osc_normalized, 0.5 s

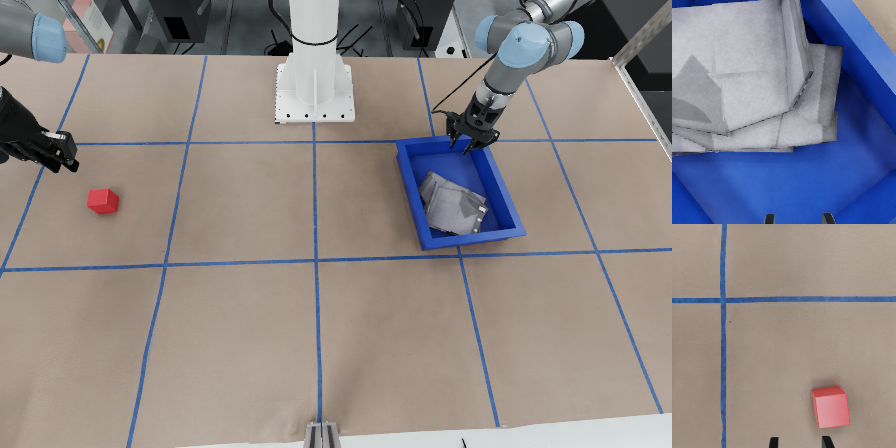R 449 -528 242, 0 0 -100, -1 -100 0, 34. L 325 401 122, 0 0 -100, -55 -84 0, 36. Camera 855 -11 803, -41 7 -91, 6 100 5

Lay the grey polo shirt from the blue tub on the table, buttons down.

[0.000, 0.005, 0.001, 0.000, 0.000, 0.000, 0.23, 0.000, -0.009, -0.002, 0.005, 0.002, -0.002, 0.23]
